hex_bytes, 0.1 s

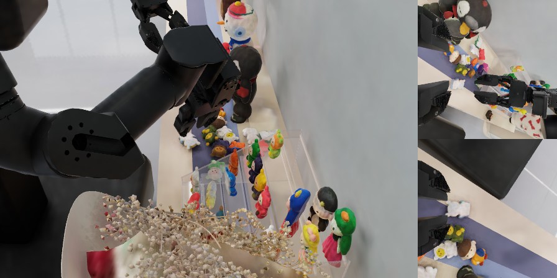R -35 599 726, -21 90 38, 84 -3 54, 25. L -84 495 916, 49 56 -67, -81 0 -59, 48. Camera 681, 0 66 75, 100 0 0

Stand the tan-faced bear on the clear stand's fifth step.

7D37FF82F8437DE872637800800800800800800677
